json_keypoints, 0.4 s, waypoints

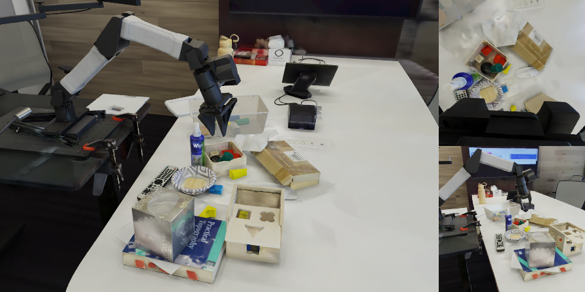R 538 -52 215, 33 12 -94, 87 -41 25, 41. Camera 704 -1005 726, -14 85 -50, 99 16 0
{"arm": {"points": [498.2, -67.0, 327.9, 511.1, -39.8, 207.8, 564.2, -64.9, 223.1]}}

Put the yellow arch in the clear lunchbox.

{"arm": {"points": [493.9, -159.6, 281.8, 495.5, -150.5, 158.4, 551.6, -168.6, 172.7]}}
